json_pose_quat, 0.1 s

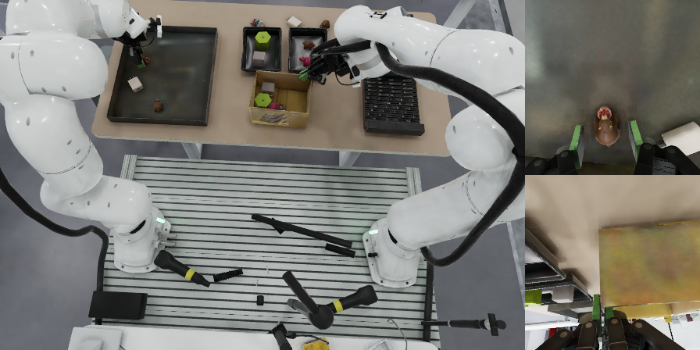R 471 -95 93, 5 64 -77, -100 8 0, 4. L 563 477 23, 0 -1 -100, -97 -25 1, 51. Camera -203 7 988, 34 1 -94, 5 -100 0
{"right": {"position": [0.471, -0.095, 0.093], "rotation": [0.252, -0.637, 0.691, 0.231], "gripper": 0.004}, "left": {"position": [0.563, 0.477, 0.023], "rotation": [0.003, 0.790, -0.613, 0.000], "gripper": 0.051}}

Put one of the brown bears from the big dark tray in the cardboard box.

{"right": {"position": [0.470, -0.095, 0.093], "rotation": [0.251, -0.637, 0.691, 0.231], "gripper": 0.000}, "left": {"position": [0.564, 0.476, 0.022], "rotation": [0.003, 0.790, -0.613, 0.001], "gripper": 0.011}}
